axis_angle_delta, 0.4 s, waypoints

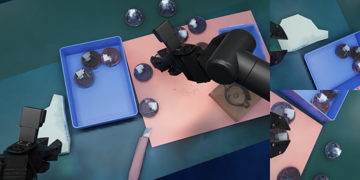R 526 -55 61, 38 36 -85, 68 -73 0, 23. L 236 249 141, 33 -6 -94, -17 -98 0, 25. Camera 148 18 1046, 26 0 -97, 1 -100 0

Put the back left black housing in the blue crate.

right position: -2.1 11.7 6.2; rotation: 0.59 -0.71 -0.37 1.9; gripper: 0.0
left position: 0.0 0.0 0.0; gripper: 2.6
